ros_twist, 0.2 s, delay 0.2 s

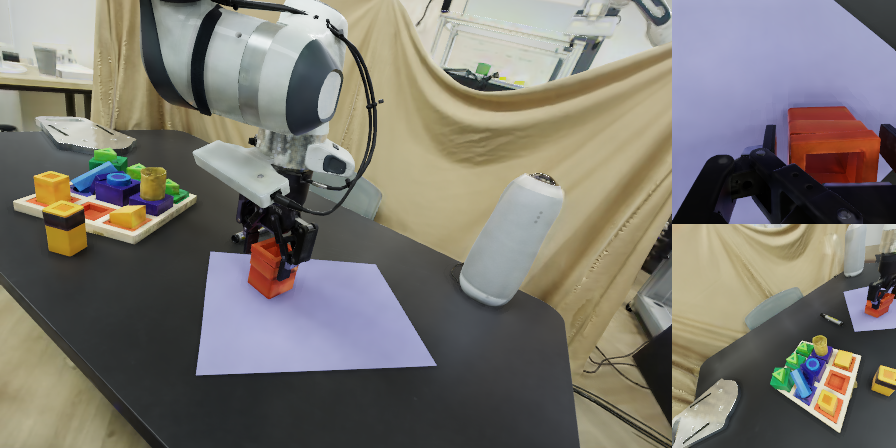R 494 -45 53, 0 1 -100, 9 100 1, 76. Camera 147 -323 347, 81 42 -41, 54 -80 25

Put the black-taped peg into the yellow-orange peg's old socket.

twist: {linear: {x: -0.018, y: 0.005, z: 0.114}, angular: {x: 0.00, y: 0.00, z: 0.00}}
gripper: {position: 0.076}
